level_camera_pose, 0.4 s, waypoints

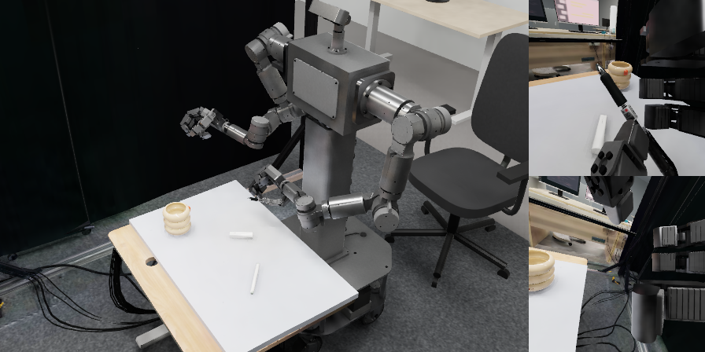R -298 1082 1890, -78 37 -51, 41 -31 -86, 37, tips -60 -68 135, -68 -112 134, -43 -129 133, -5 -90 64. L -21 1224 1637, -61 73 -30, -59 -17 79, 6, tips -57 98 111, -56 112 111, -29 126 115, -11 105 33. Camera 1367, 0 56 83, 100 0 0
R426770722422537449541469414037t500500500i500500500m500500500r500500500 L495806659439573470441483579006t500500500i500500500m500500500r500500500

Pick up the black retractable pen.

L495810657428559465458503591006
